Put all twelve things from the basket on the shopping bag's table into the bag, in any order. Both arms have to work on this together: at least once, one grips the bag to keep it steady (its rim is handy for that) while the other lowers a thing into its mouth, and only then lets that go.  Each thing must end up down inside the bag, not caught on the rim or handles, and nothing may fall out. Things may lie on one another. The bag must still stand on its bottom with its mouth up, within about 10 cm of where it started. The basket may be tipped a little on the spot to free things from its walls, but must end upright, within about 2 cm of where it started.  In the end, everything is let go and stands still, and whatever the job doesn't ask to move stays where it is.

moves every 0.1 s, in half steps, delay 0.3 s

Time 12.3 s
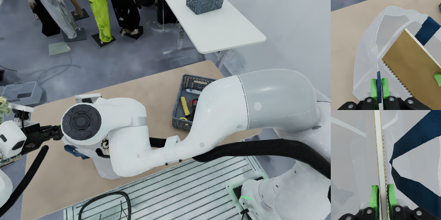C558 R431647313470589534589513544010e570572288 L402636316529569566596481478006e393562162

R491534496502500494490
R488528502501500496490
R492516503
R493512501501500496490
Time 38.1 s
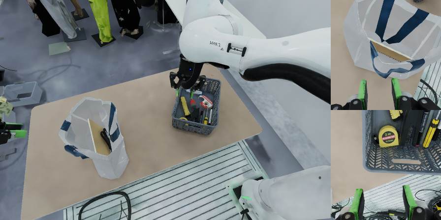C558 R520636352493597479599504488049e599557275 L387610300547580537577483438033e389564160

R532534522496506500500
R522530515496504500500
R529538518494506500500
R542552525493508501500
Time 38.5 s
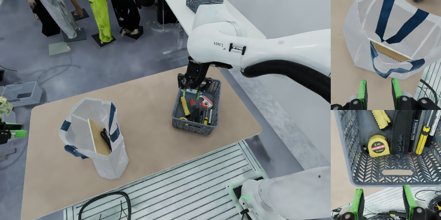C558 R528644356493597475598503482049e600558278 L387610300547580537577483438033e389564160

R529538520495506502500
R519524512497506501500
R518520509498504499500
R521526513497504501500
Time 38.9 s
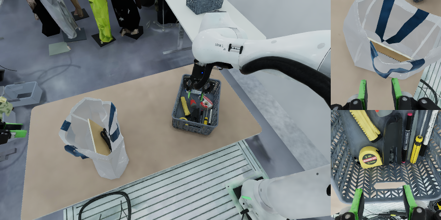C558 R535652359491595471597502478049e601558281 L387610300547580537577483438033e389564160

R516522513497504501500
R511514509
R510510506498502499500
R509510506
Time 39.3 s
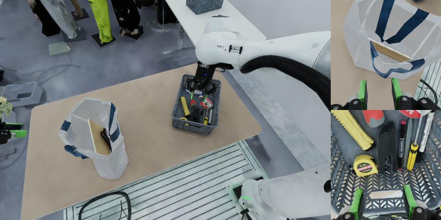C558 R538657361490595469597502475049e601559283 L387610300547580537577483438033e389564160

R510510508
R510510508500502500500
R510510508
R506508507
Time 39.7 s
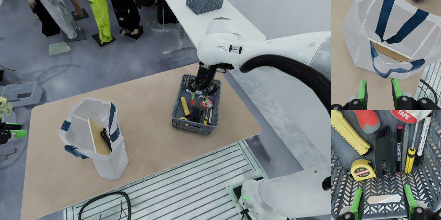C558 R540659362490594468597501474049e601559285 L387610300547580537577483438033e389564160

R500502504
hold
hold
hold
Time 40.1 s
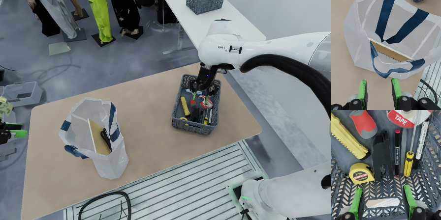C558 R541660363490594468596501473049e601560286 L387610300547580537577483438033e389564160

R500530496
R497560490
R496580488498500499500
R495570491
R498554495
R499544493
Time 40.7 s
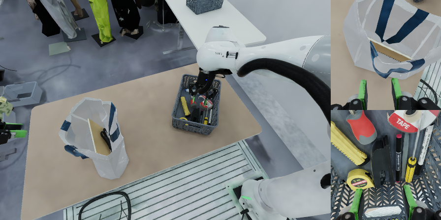C558 R541671361490594467596500473049e601560287 L387610300547580537577483438033e389564160

R500528496
R499524497
R499522497
R500526496
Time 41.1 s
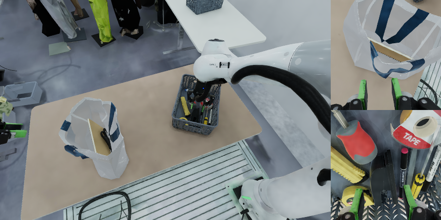C558 R541680360490594467596500473049e599562291 L387610300547580537577483438033e389564160

R499520497
R499514497
R498510499
R500510500
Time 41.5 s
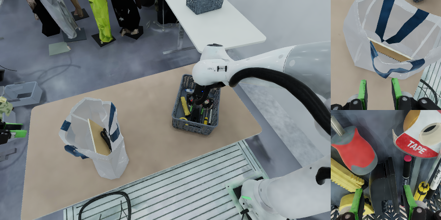C558 R540684359490594467596500473049e599563292 L387610300547580537577483438033e389564160

R500514500
R501516498
R501512498
hold
